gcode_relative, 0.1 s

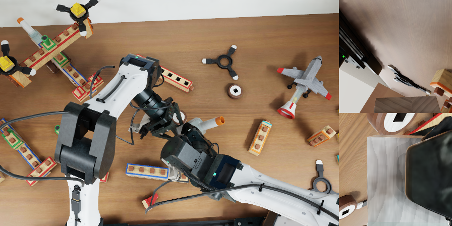R 263 -40 151, 76 1 -65, 52 60 61, 32. L 271 -4 127, -52 -61 -60, 83 -21 -51, 55. Camera 30 27 893, 36 -1 -93, -5 -100 -1

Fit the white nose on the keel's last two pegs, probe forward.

T1 G91 G1 X0.0 Y0.0 Z0.0 A0.0 B0.0 C0.0 S0.0
T2 G91 G1 X8.7 Y9.4 Z9.5 A-0.6 B-0.6 C0.3 S55.7
